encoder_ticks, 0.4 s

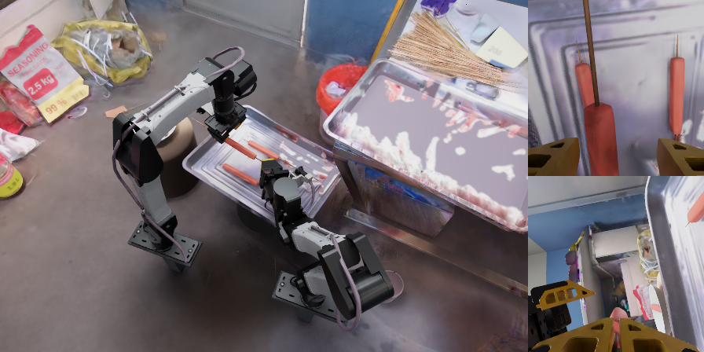R joints 46 64 14 45 9 100, 258 2 398, 79 61 -10, -17 7 -98, 1. L joints -22 95 98 -86 -7 -92, 301 132 433, 17 7 -98, 93 -33 14, 41. Camera -292 -201 1208, 52 20 -83, 35 -94 0
2573,2781,2209,2556,2147,3180,1,1802,3128,3169,1069,1970,1003,41

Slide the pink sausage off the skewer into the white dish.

2573,2781,2209,2556,2147,3180,0,1735,3105,3165,1059,1940,914,42
